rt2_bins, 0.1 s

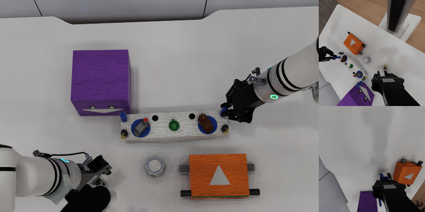R 423 -84 77, 1 42 -91, -100 3 1, 13. L 303 184 83, 14 -29 -95, -59 74 -31, 25. Camera 162 78 931, 31 -2 -95, -8 -100 0

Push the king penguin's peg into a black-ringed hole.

0 128 128 128 128 128 128 255 127 130 125 141 121 129 152
